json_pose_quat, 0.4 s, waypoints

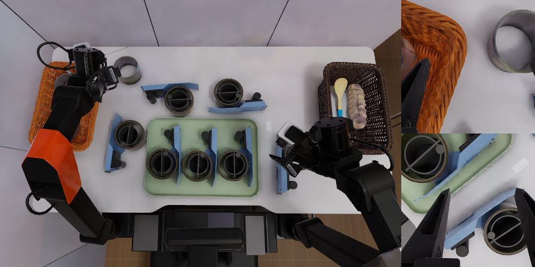R 241 -202 187, 34 41 -85, 77 -64 0, 57. L 485 320 123, 61 18 -77, 29 -96 0, 93. Camera 145 4 847, 20 1 -98, 1 -100 -1
{"right": {"position": [0.241, -0.202, 0.187], "rotation": [0.117, -0.870, -0.410, -0.248], "gripper": 0.057}, "left": {"position": [0.485, 0.320, 0.123], "rotation": [0.046, -0.931, -0.137, -0.334], "gripper": 0.093}}

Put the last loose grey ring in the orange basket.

{"right": {"gripper": 0.059}, "left": {"position": [0.534, 0.274, 0.110], "rotation": [0.050, -0.928, -0.117, -0.350], "gripper": 0.094}}
